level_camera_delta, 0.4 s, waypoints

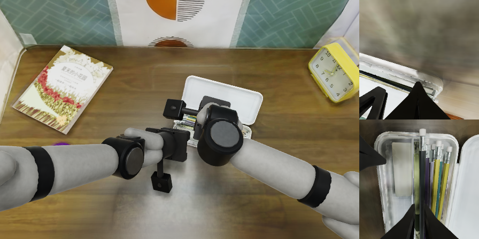R 83 623 252, -5 98 18, 24 -16 96, 10. L 17 637 225, 40 81 43, -92 32 25, 0. Camera 664, 2 92 40, 100 -3 0

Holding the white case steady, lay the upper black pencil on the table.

R498502502500500500499 L498503499501500500500
